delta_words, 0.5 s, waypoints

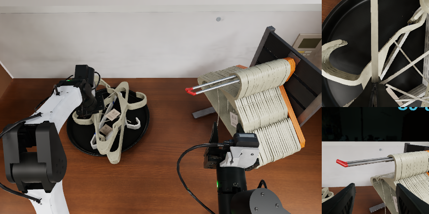R 147 415 249, 7 -14 99, 100 0 -8, 52. L -280 678 499, -11 92 37, 96 1 27, 3. Camera 779, -1 80 60, 100 1 0

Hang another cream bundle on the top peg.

R right 0 tipaway 0 close 1 L up 16 away 4 tipaway 2 close 3
